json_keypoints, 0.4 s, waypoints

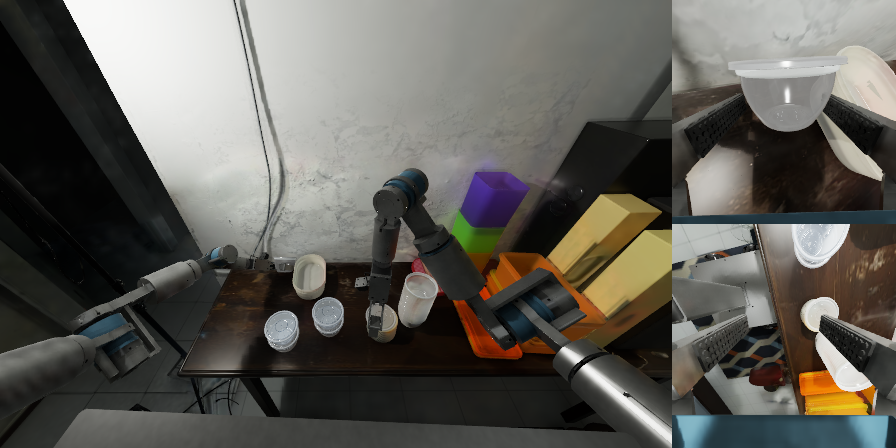R 382 -76 251, 1 0 -100, 99 -17 1, 89. L 749 278 33, 56 -44 -70, -33 -89 30, 91. Base. Camera 49 -2 813, 80 5 -60, 4 -100 -2
{"right": {"points": [381.4, -76.0, 370.7, 328.6, -67.1, 250.4, 435.6, -85.6, 251.1]}, "left": {"points": [682.1, 330.8, 117.4, 730.5, 227.7, 50.0, 767.3, 327.4, 16.2]}, "base": [0.0, 0.0, 0.000]}

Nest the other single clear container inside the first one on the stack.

{"right": {"points": [381.5, -76.0, 370.7, 327.4, -66.9, 250.3, 437.0, -85.9, 251.0]}, "left": {"points": [689.2, 322.5, 117.7, 740.7, 224.5, 50.1, 773.5, 312.5, 19.6]}}
